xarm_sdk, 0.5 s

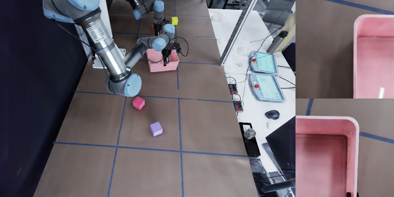R 484 -146 99, 0 0 -100, 23 -97 0, 7. L 411 160 101, -1 0 -100, 23 -97 -1, 7. Camera 412 -1133 1017, -4 58 -82, 100 7 0
right.set_servo_cartesian([484.5, -146.1, 99.4, 179.9, 0.2, 13.2])
right.set_gripper_position(69)
left.set_servo_cartesian([411.0, 159.7, 100.9, -179.7, 0.3, 13.2])
left.set_gripper_position(66)

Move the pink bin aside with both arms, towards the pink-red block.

right.set_servo_cartesian([442.2, -147.5, 100.3, 180.0, 0.2, 6.9])
right.set_gripper_position(0)
left.set_servo_cartesian([405.0, 162.5, 101.0, -179.7, 0.3, 6.4])
left.set_gripper_position(2)
